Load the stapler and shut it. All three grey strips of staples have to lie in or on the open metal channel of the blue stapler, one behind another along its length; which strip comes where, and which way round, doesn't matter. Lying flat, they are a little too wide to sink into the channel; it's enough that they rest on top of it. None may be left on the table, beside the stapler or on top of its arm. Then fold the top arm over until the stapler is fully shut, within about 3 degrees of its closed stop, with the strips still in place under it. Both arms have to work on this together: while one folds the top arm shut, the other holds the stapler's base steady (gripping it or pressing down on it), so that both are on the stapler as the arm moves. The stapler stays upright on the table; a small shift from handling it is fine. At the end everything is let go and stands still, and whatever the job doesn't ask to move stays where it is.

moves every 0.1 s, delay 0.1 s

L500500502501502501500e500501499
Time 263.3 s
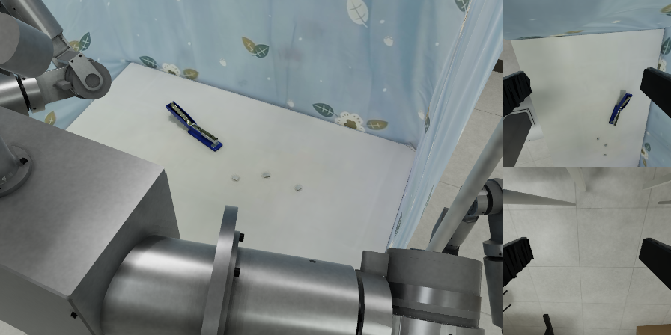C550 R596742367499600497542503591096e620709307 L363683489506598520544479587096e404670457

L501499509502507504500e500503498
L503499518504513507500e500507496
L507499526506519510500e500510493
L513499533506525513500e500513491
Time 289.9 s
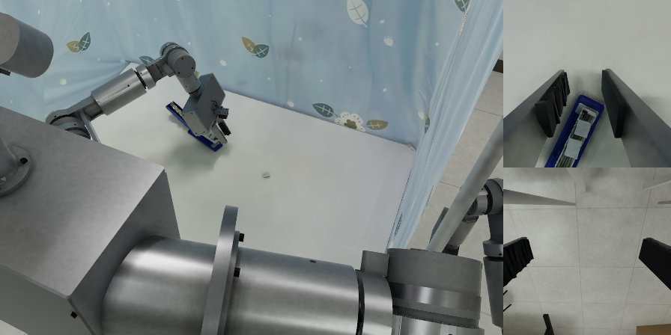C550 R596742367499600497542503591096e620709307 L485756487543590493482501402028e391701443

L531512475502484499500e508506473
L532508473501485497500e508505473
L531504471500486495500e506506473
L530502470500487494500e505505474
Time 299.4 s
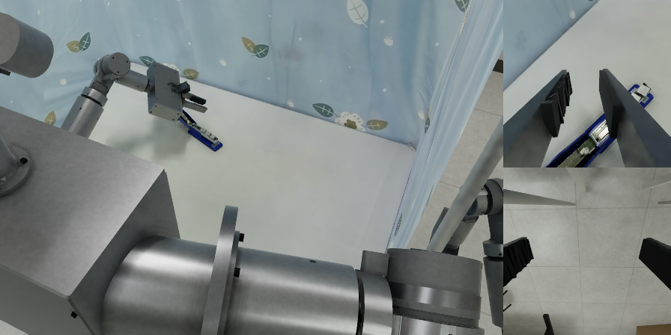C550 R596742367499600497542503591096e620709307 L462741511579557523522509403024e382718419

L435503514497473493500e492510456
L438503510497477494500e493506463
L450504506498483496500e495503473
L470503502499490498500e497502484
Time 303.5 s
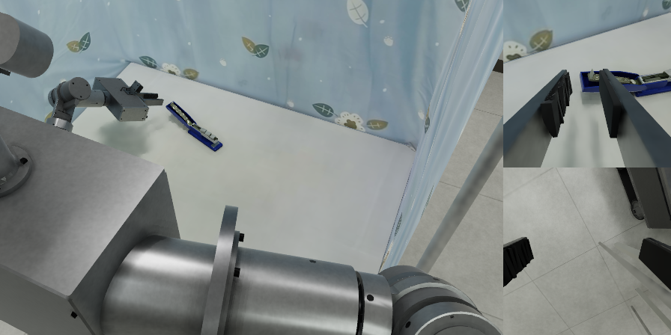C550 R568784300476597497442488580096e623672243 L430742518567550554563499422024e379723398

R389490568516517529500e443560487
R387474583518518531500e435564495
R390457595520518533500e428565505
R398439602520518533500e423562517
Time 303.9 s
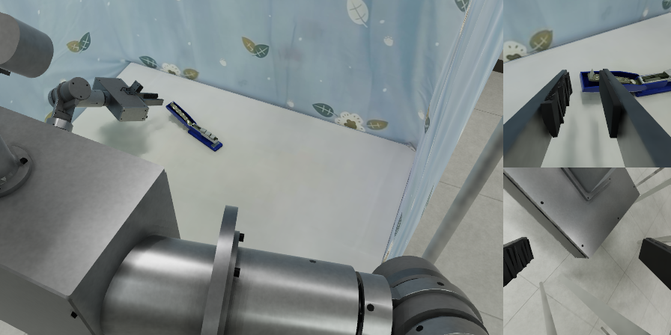C550 R519776332439573531479448583096e598697239 L430742518567550554563499422024e379723398

R410424604520518532500e421557527
R423413600519518532500e421549535
R436407590517516530500e424540541
R449407578515513527500e429530544
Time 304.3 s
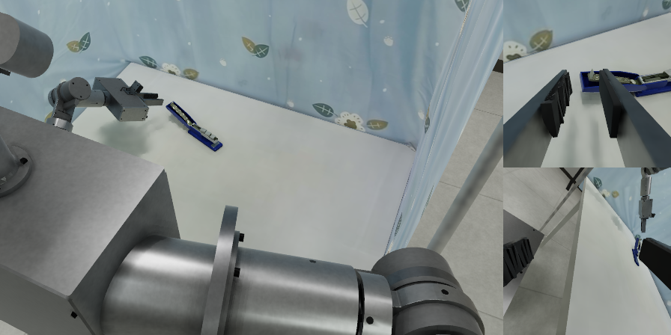C550 R482742376428524565532429562096e564720250 L430742518567550554563499422024e379723398

R459411565512511525500e436521544
R469420552509509521500e445513539
R476434538507506517500e456507533
R483451525505504512500e468503524
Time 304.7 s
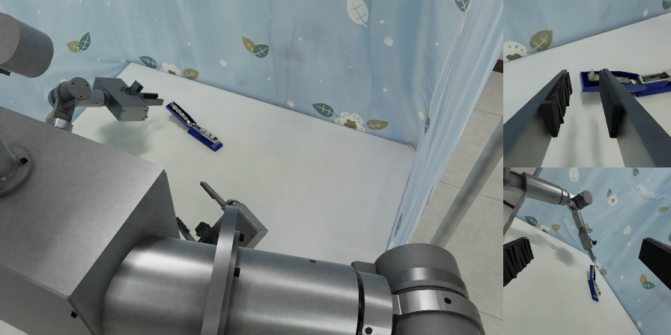C550 R464703404439485578568439541096e537729268 L430742518567550554563499422024e379723398

R490472513503502507500e482501514
R497490505501501503500e494500505
hold
hold
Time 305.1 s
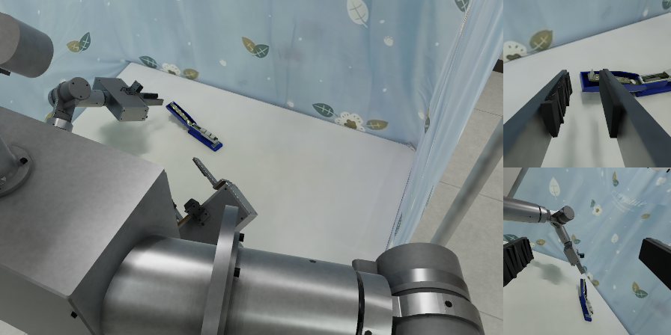C550 R462696408442480579572442538096e531730273 L430742518567550554563499422024e379723398

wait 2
R501501502e501501502
R506504511500501498500e499502507
R512508522500503496500e495502513
R519512533500506495500e492503519
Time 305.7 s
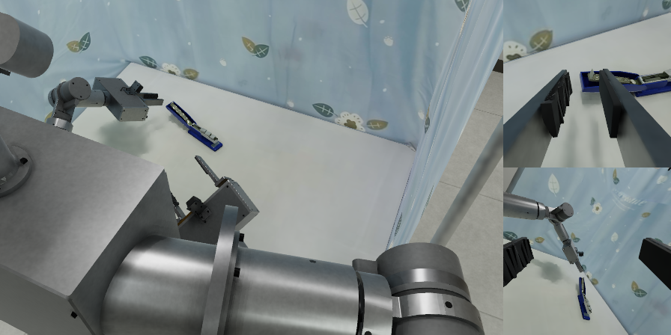C550 R464697411442481580571441537096e530730276 L430742518567550554563499422024e379723398

R525515542499507494500e491503525
R531518549498508494500e489503531
R537521555497509494500e488502536
R542524558495509494500e487500540
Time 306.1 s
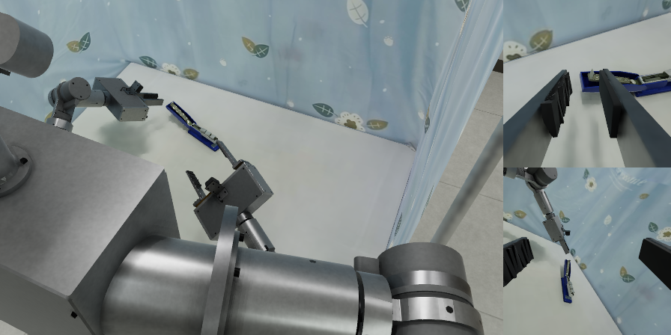C550 R478707434451490587569434531096e525731290 L430742518567550554563499422024e379723398

R547525561493510494500e486498544
R550528561491511496500e486495547
R550531558489510498500e486492548
R548534554488509500500e486489550
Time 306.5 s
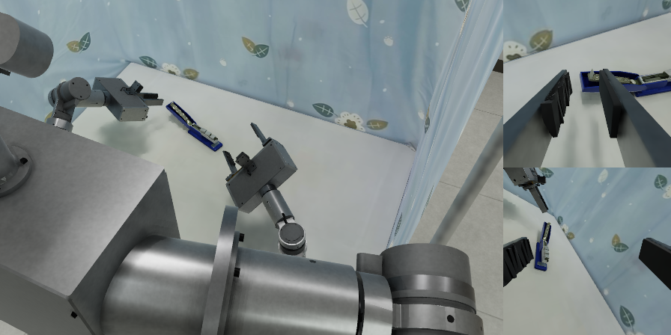C550 R498721460465506593568433530096e519729309 L430742518567550554563499422024e379723398

R544535550487509503500e487486550
R536537545485507505500e488483549
R526537538484506507500e489480548
R515535532484505508500e489478545
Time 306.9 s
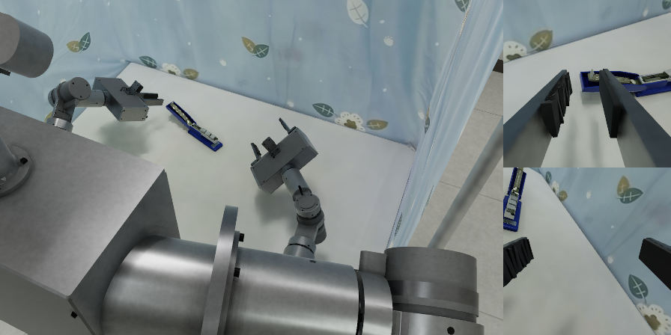C550 R513736478474524593574443535096e514723328 L430742518567550554563499422024e379723398

R502533527484502510500e490476543
R491529522485501511500e491475540
R481524517485500511500e491474535
R472518512486498511500e493475532
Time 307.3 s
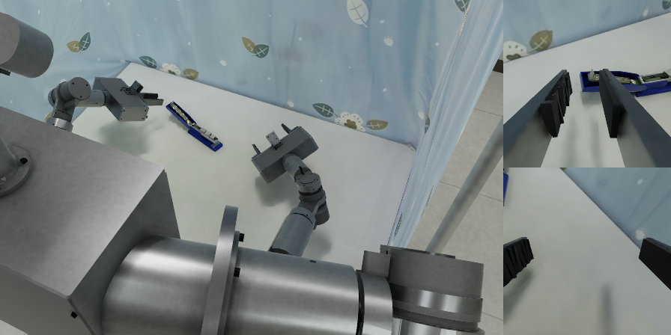C550 R512752489471543586582465545096e509713346 L430742518567550554563499422024e379723398

R466512509488497511500e494476528
R463507506489496510500e494477524
R463503503490496509500e495479520
R466499501492496508500e496482516
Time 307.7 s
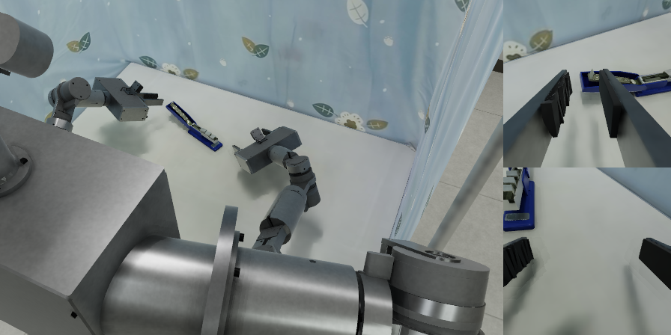C550 R495758491458554573583491555096e506702358 L430742518567550554563499422024e379723398

R472498500494496506500e497486512
R479498500496497504500e498490508
R488498500498499502500e498494504
R496499501e499498501
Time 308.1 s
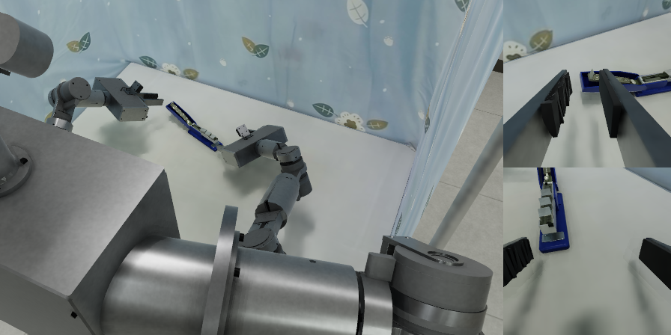C550 R486757491451556567581499559096e505697362 L430742518567550554563499422024e379723398

R499499500
R501500500
hold
hold
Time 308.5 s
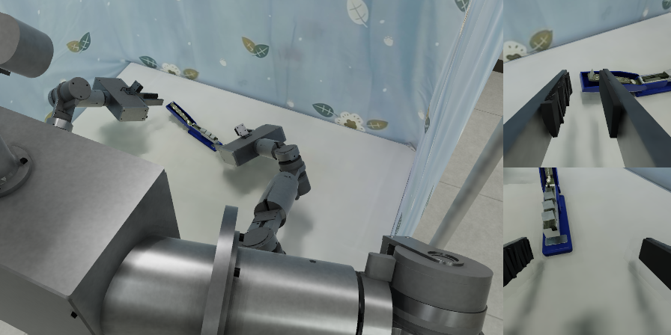C550 R485757491451556567581500559096e506697363 L430742518567550554563499422024e379723398

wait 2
R497504504e505500504
R492509512e514499511
R492509513e516499512
R497503506e508499506
hold
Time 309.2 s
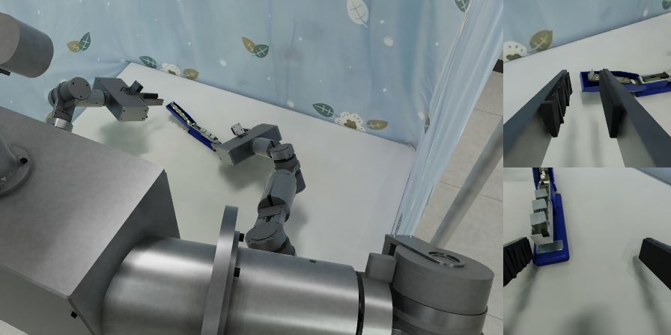C550 R482760495451556567581500559096e509697366 L430742518567550554563499422024e379723398

hold
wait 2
R500502501e502501501
R500506501e505502501
R500506500e504502501
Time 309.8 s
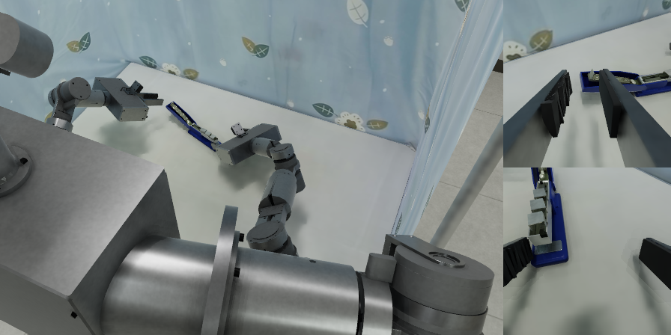C550 R482761496451556567581500559096e510697366 L430742518567550554563499422024e379723398

R500503500e502501500
hold
hold
hold
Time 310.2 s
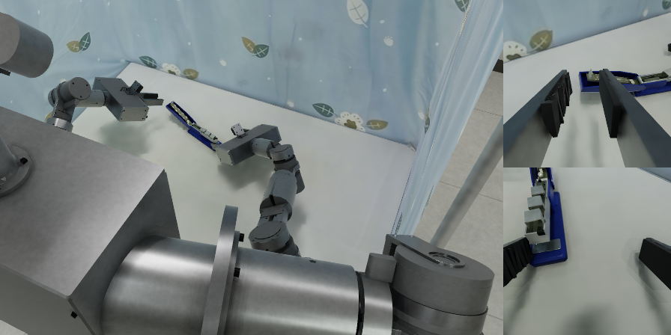C550 R482761496451556567581501558096e511697367 L430742518567550554563499422024e379723398

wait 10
L500506500500500500476
L500512500500500500476
L500514500e478512500
L500514500e472514502
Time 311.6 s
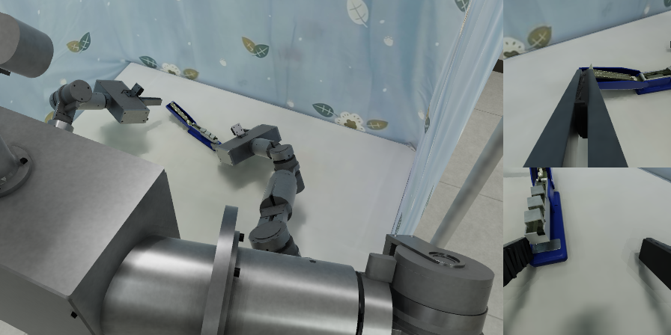C550 R482761496451556567581501558096e511697367 L431745518568550554563499422000e377724398

L499516500
L500512500
L500512500e481508502
L500514500e476510503
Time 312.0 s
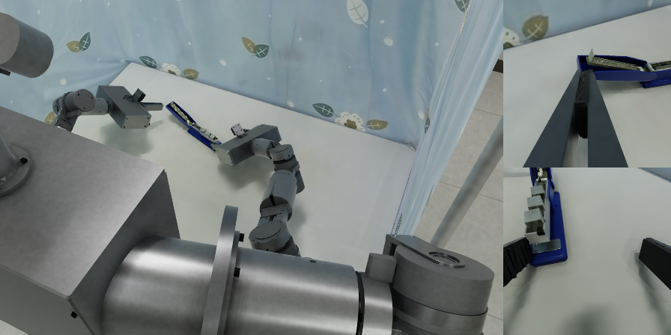C550 R482761496451556567581501558096e511697367 L431750519568550554563499422000e370727398

L499515500
L500514500
L500514500e484506502
L500512500e481506504
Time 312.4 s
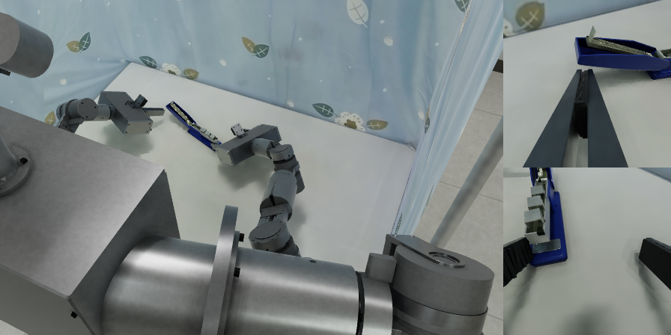C550 R482761496451556567581501558096e511697367 L431756519568550554563499422000e364730399

L503510503
L508508506
L509507507
L505504504e491503507
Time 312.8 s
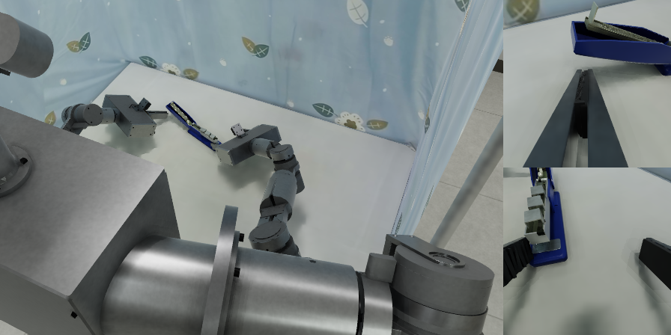C550 R482761496451556567581501558096e511697367 L433761520567550554563499422000e360731401

L506502505e490503509
L508503507
L509501507
L507497505
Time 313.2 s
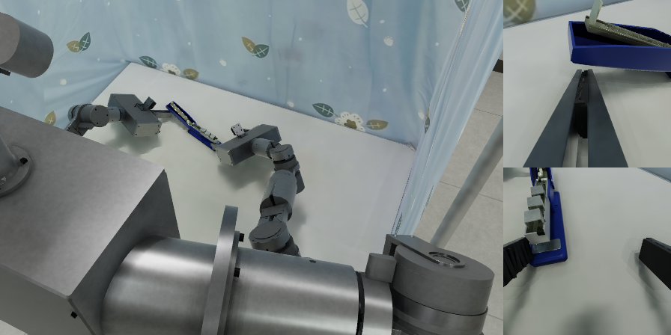C550 R482761496451556567581501558096e511697367 L436762523567550554563500422000e359732405

L506493503
L505489501e496501505
L505487499e493502504
L503488498
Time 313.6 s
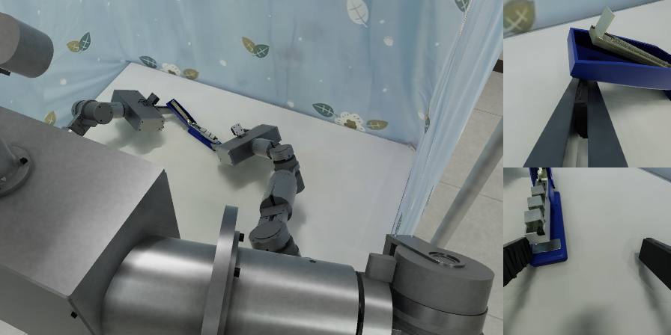C550 R482761496451556567581501558096e511697367 L439758524568550554563499422000e360731407

L502492498
L504492498499500502500
L506489497498500503500
L507487497498500503500e502498508
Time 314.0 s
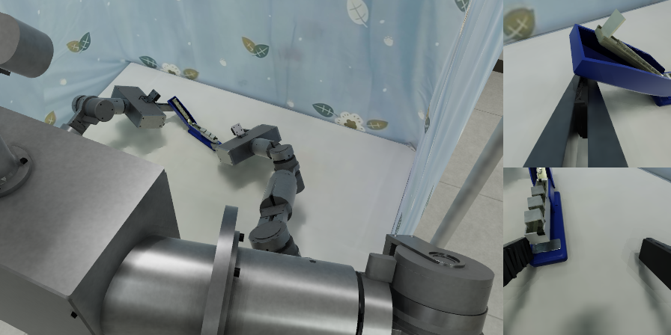C550 R482761496451556567581501558096e511697367 L440755523566552554563500422000e361731408

L504492498e495501508
L503493498498500502500
L505491495497500504500
L507488495497500504500
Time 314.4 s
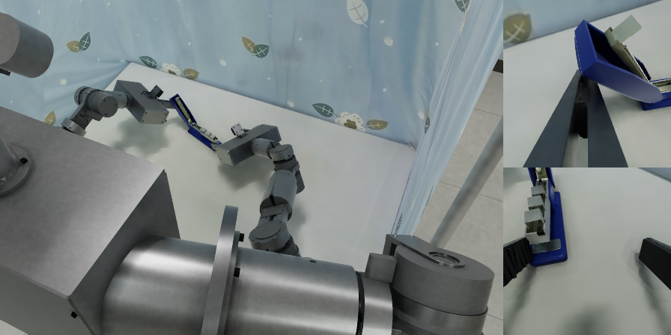C550 R482761496451556567581501558096e511697367 L442750521563558551563500422000e362730412

L507488495497500503500e503497511
L507488495497500503500e501498512
L506490495497500504500
L508490494498501504500
